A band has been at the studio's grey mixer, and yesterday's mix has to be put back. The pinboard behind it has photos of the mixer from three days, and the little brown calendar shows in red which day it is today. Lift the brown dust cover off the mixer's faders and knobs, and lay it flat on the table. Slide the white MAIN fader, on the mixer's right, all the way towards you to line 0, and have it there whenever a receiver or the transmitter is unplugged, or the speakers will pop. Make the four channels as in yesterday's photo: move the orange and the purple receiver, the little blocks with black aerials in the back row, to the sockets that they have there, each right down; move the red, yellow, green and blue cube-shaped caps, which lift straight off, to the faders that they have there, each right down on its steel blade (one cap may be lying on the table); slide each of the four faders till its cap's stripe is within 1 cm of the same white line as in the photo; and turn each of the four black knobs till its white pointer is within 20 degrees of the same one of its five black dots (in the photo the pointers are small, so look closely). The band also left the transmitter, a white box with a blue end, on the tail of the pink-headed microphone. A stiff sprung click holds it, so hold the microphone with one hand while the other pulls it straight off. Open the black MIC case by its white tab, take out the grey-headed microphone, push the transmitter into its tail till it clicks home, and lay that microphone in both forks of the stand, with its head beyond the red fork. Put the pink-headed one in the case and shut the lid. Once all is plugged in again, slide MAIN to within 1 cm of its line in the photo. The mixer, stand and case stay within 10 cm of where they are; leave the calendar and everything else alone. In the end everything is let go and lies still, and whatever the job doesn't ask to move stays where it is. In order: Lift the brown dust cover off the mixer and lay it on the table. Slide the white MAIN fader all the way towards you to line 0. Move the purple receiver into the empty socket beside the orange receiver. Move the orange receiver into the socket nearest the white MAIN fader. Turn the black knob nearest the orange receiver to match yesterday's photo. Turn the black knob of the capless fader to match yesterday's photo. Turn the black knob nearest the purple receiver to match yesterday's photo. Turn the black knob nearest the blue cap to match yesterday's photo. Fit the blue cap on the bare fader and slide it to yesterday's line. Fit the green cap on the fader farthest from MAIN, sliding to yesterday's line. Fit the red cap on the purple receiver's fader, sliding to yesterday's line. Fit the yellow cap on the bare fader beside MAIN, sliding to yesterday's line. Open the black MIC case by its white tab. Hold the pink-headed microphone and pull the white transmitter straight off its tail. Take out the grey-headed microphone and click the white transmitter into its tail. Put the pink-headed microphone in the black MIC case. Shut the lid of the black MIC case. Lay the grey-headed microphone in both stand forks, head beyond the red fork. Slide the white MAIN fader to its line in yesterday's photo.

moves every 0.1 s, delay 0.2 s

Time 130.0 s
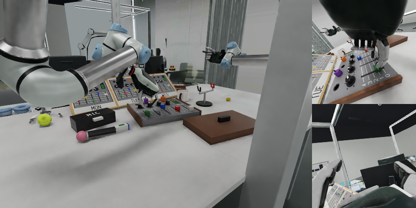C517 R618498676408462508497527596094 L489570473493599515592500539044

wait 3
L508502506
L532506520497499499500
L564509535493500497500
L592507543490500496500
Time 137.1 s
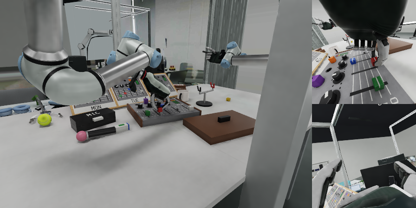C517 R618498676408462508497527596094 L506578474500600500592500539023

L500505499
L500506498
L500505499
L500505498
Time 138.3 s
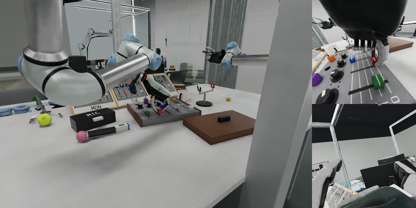C517 R618498676408462508497527596094 L506581474500600500592500539023

L500504498
L500503498
L500502499
L500502499
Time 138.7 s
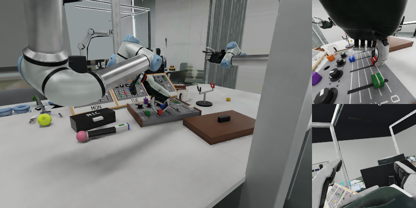C517 R618498676408462508497527596094 L506582474500600501592500539023

L500502499
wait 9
L500502498
L500503498
L500504498
L500504498
L500504498
L500503498
L500502498
L500502498
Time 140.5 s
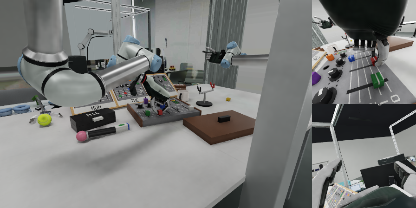C517 R618498676408462508497527596094 L506583474500600500592500539023

L500501498
L500501498
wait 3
L498501502
L497501505
L495500510
L494500513
L495500510
L495500510
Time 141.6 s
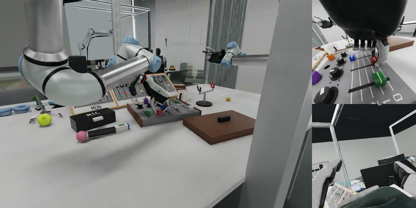C517 R618498676408462508497527596094 L505583476500600500592500539023

L494500511
L495500511
L495500511
L495500511
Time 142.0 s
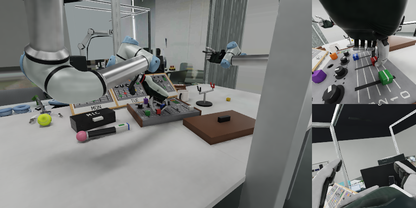C517 R618498676408462508497527596094 L504583480500600500592500539023

L495500511
L495500509
L495500509
L497500506
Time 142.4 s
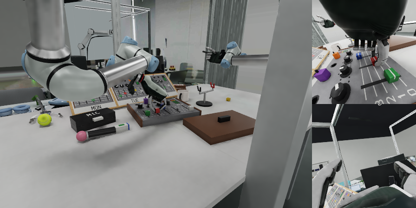C517 R618498676408462508497527596094 L502583484500600500592500539023

L498500503
hold
L499500500499499500527
L499500500499499500527
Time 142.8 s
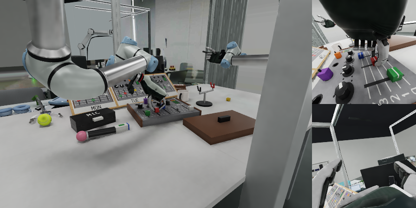C517 R618498676408462508497527596094 L501583485500600500592500539023

L499500501500500500517
L500499501500500500506
hold
hold
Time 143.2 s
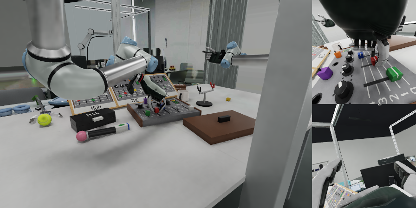C517 R618498676408462508497527596094 L501583485500600500592500539037

hold
L499494501501500500506
L499489501500500500506
L500484500500500500507
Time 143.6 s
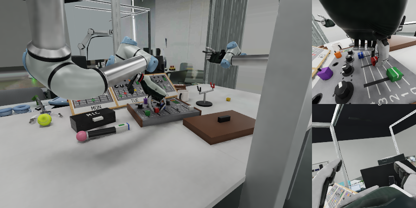C517 R618498676408462508497527596094 L501583485500600500592500540039

L500485499500500500506
L501484500500500500507
L500484500500500500506
L500489500500500500505
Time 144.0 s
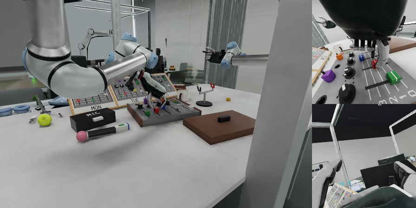C517 R618498676408462508497527596094 L501577485500600500592500540043

L501495499
hold
hold
hold
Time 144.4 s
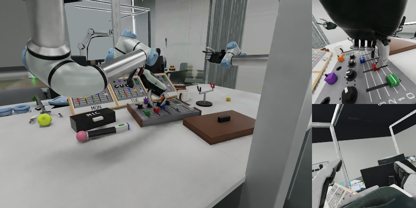C517 R618498676408462508497527596094 L501575485500600500592500540044

hold
L509493488
L526476461
L538460436
L532463438
L514481467
L503496491
